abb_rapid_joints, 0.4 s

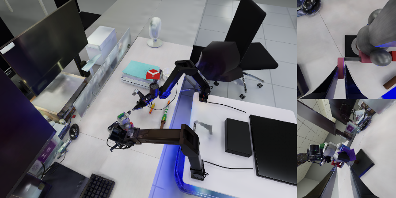R joints 30 125 62 65 -28 60, 446 42 120, 53 85 -1, 42 -27 -87, 31. L joints 2 105 86 -41 18 29, 459 265 124, 44 -29 -85, -52 -85 2, 14. Camera 201 627 1023, 16 -60 -79, -97 -26 0
T_ROB_R: MoveAbsJ [30.2,124.5,62.3,64.6,-28.2,59.9], vmax, fine, tool0;
T_ROB_R: g_MoveTo 30.7;
T_ROB_L: MoveAbsJ [2.2,104.6,85.9,-41.2,17.6,29.4], vmax, fine, tool0;
T_ROB_L: g_MoveTo 13.7;

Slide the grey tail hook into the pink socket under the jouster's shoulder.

T_ROB_R: MoveAbsJ [29.7,124.7,62.3,65.2,-29.0,80.6], vmax, fine, tool0;
T_ROB_R: g_MoveTo 29.6;
T_ROB_L: MoveAbsJ [2.2,104.9,86.3,-41.9,18.2,29.5], vmax, fine, tool0;
T_ROB_L: g_MoveTo 25.0;
